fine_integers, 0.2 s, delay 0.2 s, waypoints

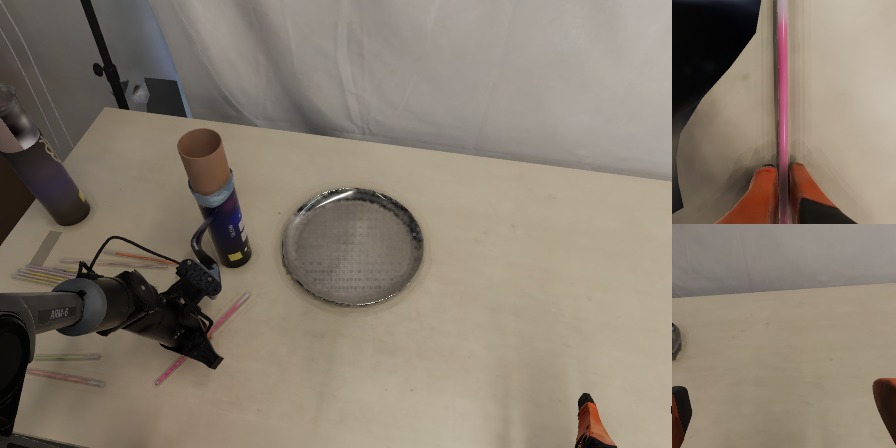R 174 -284 185, 97 5 -25, 4 -100 -5, 100. L 233 287 13, 23 -14 -96, -48 -88 1, 3. Camera -24 16 725, 59 11 -80, 19 -98 0
17435,-28442,18485,-24288,-25,-18831,9980,23251,28713,1334,29455,-7492,4020,333

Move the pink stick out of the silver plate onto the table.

18407,-28190,20537,-25424,-229,-17408,5812,23161,28680,1240,29460,-7493,3967,2038
